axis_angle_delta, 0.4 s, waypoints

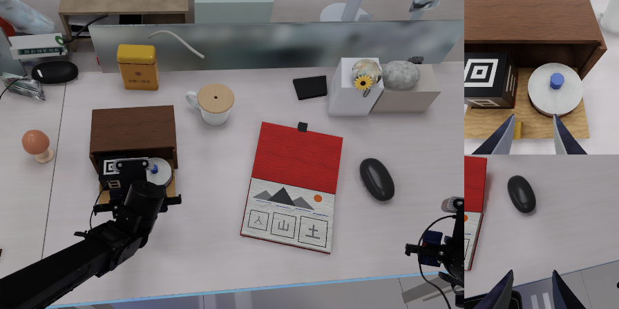R 233 -430 170, 63 -14 -77, -21 -98 0, 39. L 405 134 69, 78 3 -62, 5 -100 1, 40. Camera 30 15 865, 49 -9 -86, -7 -100 7

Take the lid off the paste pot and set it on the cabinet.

right position: 0.0 0.0 0.0; rotation: -0.91 0.41 -0.05 0.1; gripper: 4.0
left position: 3.1 -2.6 1.0; rotation: 0.05 1.00 0.00 12.0; gripper: 4.0
